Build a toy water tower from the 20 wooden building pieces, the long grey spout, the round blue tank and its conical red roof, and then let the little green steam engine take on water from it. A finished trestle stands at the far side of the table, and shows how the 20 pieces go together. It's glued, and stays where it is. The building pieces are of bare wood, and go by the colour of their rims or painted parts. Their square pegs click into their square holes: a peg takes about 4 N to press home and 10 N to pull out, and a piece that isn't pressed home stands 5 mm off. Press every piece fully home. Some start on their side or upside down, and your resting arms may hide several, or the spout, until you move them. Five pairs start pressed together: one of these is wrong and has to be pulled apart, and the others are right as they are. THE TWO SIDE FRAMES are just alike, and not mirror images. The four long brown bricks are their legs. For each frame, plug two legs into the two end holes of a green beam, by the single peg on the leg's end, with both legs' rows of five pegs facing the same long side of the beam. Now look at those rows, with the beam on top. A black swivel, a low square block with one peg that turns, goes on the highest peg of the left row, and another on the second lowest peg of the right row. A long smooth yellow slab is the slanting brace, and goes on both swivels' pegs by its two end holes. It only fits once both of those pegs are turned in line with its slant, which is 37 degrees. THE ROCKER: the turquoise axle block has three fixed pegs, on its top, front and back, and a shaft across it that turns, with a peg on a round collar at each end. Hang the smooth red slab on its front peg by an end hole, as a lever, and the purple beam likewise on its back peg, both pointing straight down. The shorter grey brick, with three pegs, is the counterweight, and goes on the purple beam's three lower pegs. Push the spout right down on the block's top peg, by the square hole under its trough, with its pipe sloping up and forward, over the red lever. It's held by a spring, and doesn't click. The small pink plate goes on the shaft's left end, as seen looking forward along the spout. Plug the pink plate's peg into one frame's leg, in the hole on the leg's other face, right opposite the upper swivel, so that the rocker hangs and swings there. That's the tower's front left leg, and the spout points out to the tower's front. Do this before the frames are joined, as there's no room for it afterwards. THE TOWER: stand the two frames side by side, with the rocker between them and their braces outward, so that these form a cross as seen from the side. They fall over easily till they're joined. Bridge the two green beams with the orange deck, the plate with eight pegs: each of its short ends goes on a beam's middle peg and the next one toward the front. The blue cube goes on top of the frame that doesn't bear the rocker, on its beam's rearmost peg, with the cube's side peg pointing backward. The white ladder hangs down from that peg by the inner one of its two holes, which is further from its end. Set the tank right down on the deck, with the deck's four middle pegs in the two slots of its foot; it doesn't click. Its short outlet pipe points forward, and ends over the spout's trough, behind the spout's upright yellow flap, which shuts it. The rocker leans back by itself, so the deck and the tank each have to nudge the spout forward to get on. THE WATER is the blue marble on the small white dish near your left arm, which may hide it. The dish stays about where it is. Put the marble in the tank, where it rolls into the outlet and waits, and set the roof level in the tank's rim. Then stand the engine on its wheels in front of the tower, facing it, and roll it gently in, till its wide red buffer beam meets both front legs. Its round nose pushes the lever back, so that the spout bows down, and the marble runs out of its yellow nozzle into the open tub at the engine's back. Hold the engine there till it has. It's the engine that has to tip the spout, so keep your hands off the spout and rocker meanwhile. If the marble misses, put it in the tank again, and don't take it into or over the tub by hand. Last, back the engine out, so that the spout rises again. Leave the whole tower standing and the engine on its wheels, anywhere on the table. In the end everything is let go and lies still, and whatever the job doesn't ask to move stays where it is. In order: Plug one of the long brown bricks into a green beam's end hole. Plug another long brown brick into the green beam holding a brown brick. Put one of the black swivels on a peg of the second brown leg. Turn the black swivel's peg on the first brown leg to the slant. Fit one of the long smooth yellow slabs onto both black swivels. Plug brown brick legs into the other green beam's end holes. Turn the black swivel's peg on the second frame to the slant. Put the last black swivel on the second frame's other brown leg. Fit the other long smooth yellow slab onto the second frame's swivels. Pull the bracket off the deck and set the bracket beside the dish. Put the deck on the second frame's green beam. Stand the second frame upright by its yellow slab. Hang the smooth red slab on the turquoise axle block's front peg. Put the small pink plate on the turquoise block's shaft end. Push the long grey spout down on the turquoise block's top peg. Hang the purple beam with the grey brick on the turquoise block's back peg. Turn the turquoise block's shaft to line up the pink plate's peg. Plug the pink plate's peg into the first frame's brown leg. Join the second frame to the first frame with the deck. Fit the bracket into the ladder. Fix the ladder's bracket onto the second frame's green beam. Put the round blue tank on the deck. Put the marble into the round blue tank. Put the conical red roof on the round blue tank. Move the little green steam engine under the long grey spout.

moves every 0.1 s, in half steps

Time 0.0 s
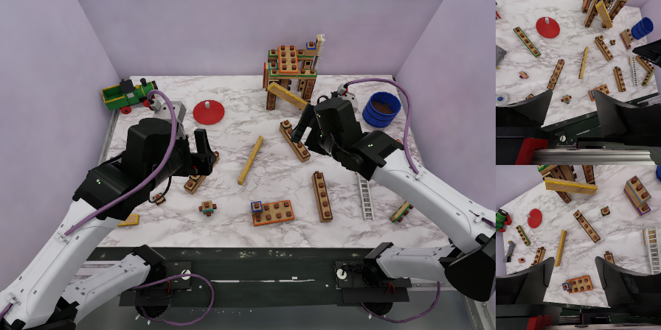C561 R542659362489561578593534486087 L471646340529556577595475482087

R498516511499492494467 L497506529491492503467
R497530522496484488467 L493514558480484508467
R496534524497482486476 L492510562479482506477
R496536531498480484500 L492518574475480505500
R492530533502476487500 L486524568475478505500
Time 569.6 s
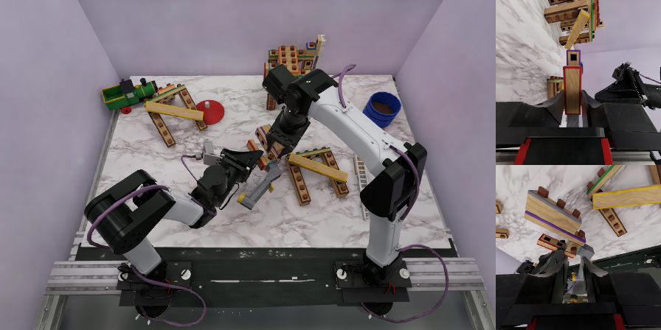C561 R521669356492598517584516449031 L509679361546510588520402501031

R505504496
R504502498
R502502497
hold
hold
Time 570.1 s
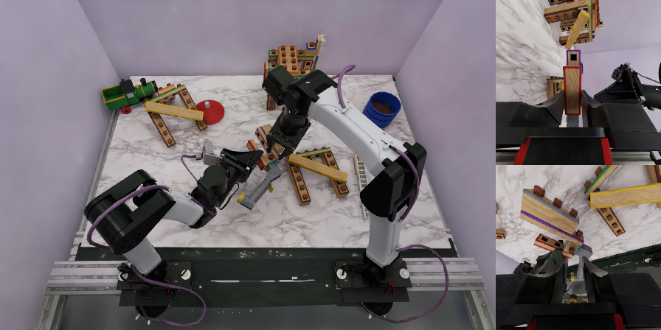C561 R521669355493598516584515448031 L509679361546510588520402501031

hold
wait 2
R495506504501502503500
R491512503501504503500
R487516506501504506500
R482514509504506508500
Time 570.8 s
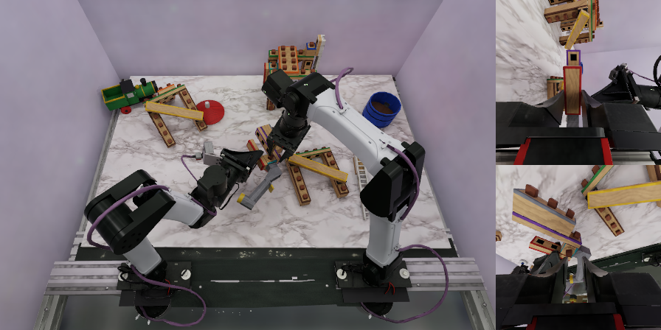C561 R522672354494599514584512448031 L509679361546510588520402501031

R479512513506504509500
R478508512505504511500
R475504512507504512500
R475504512507506512500 L502492501
R475500512507504512500 L503488502
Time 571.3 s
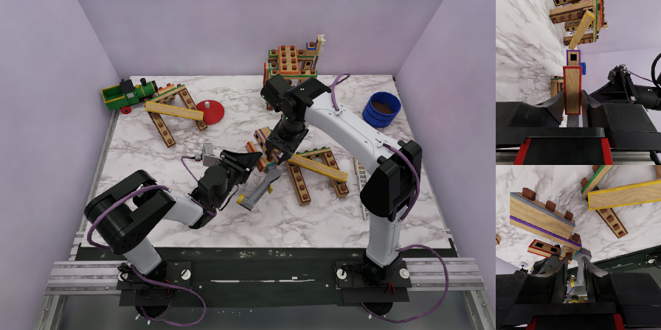C561 R521676354494599513583512446031 L508682361545514588522403504031

R478494512508504510500 L503482502505502496490
R478488512508502510500 L505478503506502494490
R478488512508502510500 L506478502506502494490
R478488512508502510500 L505478503506502494490
R478488512508502510500 L505480503506502494490
R481490511508502510500 L506480502506502494490
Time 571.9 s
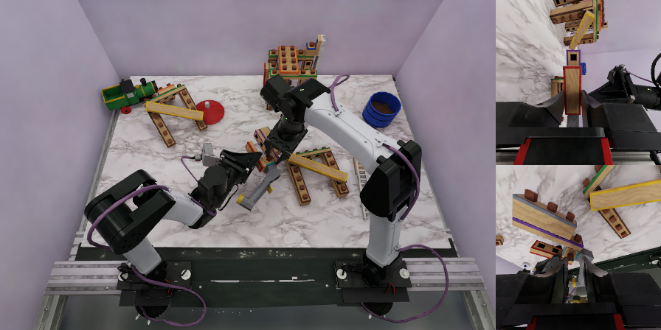C561 R520676356492599515582515445031 L509680361546512588521402502031

R484490506506500509500 L506482502505502496490
R496492499
R499494497 L501504503
R499494497 L501504503
R502494497 L501504503
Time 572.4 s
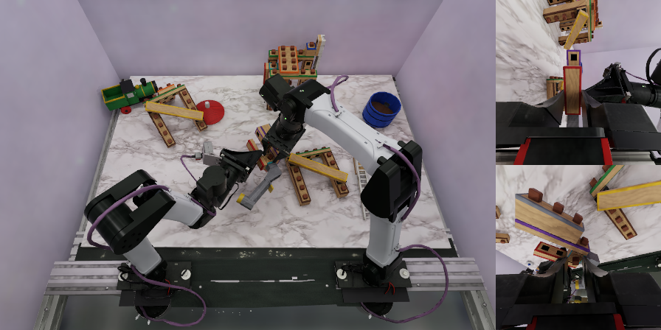C561 R518676356490598517581518445031 L509679361546509588519402500031

R502494497 L501504503
R502496497 L499506502
L498508499
L498508499
L498508499
L498508499
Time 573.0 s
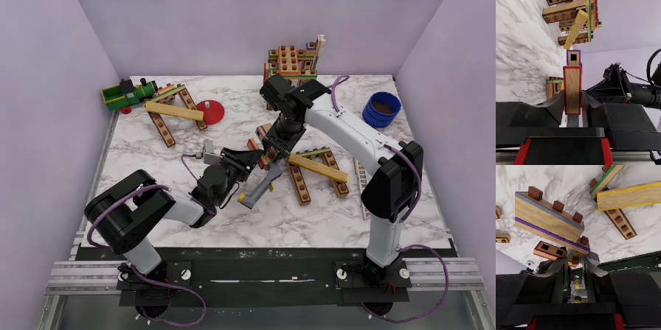C561 R518676356490598517581518445031 L509678361546510588520402500031

L497508498
L497508498
L497506498
L497508498
L498508499
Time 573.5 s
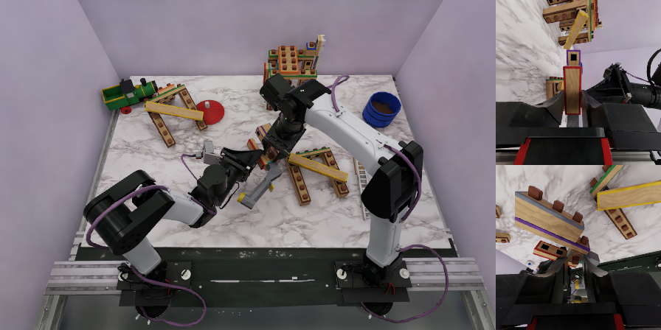C561 R518675356489598517581518445031 L509678361546510588520402501031

L498506499
L498506499
R503500499499500497481 L498506499
R503500499499500497481 L498504499
R503500499499500497486
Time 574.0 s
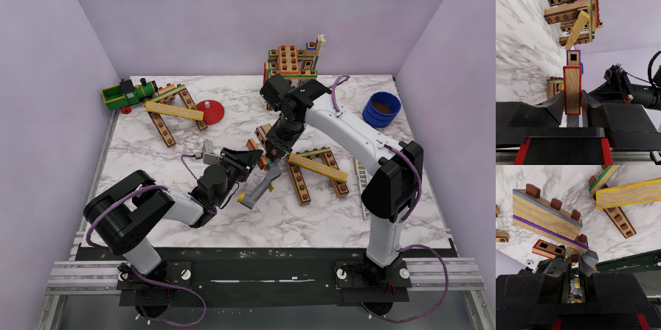C561 R518675356490598516581518445015 L509679361546511588520402501031

hold
hold
hold
R501500503501500498507
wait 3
L498504499
L498504499
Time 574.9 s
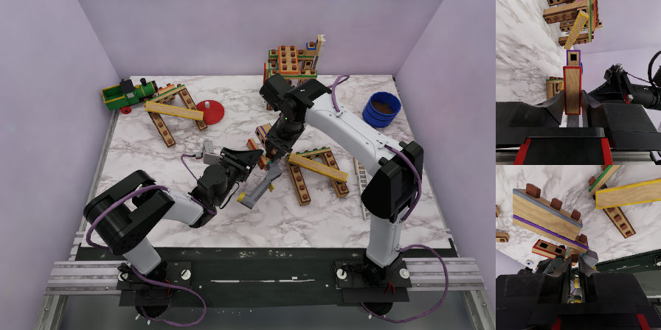C561 R518675356490598516582518445015 L509678361546510588520402501031

L498506499
L498506499
L498506499
L498504499
L498506499
L498506499
L498506499
L498504499
L500504500
L500504500
L500504500
L500504500
L500504500
L500504500
L500504500
L500504500
L500504500
hold
R499500502503488499500
R500500500506476499500
R499500502508466498500
R498500503510460499500
